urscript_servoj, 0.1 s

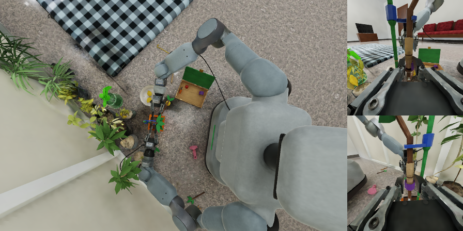R joints -18 43 -57 67 58 37 -56, 409 -58 272, 1 98 -18, 100 -1 3, 28. L joints 33 -60 31 -52 -51 -36 69, 415 -23 256, -1 -100 0, -100 1 -1, 19. Camera 286 -44 1251, 2 -6 -100, -99 -15 -1
servoj([-0.3107, 0.7493, -0.9994, 1.1644, 1.0062, 0.6439, -0.9792]) # right
rq_move(185) # right
servoj([0.5784, -1.0492, 0.5341, -0.9078, -0.8827, -0.6345, 1.2052]) # left
rq_move(206) # left

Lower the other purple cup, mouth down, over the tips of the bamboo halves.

servoj([-0.3066, 0.6900, -0.9971, 1.1784, 1.0180, 0.6389, -0.9984]) # right
rq_move(186) # right
rq_move(224) # left
